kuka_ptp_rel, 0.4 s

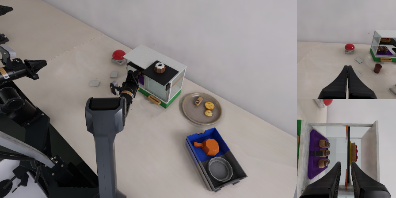R joints 34 134 -67 18 -62 -100, 467 37 133, 90 44 -1, 1 2 100, 19. L joints -5 7 -8 13 23 -14, 180 313 242, 97 4 -23, 4 -100 -1, 0. Camera 44 -403 698, 48 40 -78, 65 -76 0

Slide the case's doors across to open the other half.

R: PTP_REL {A1 0.79, A2 -1.90, A3 4.56, A4 0.48, A5 -2.62, A6 0.57}
R: GRIP(20.1)
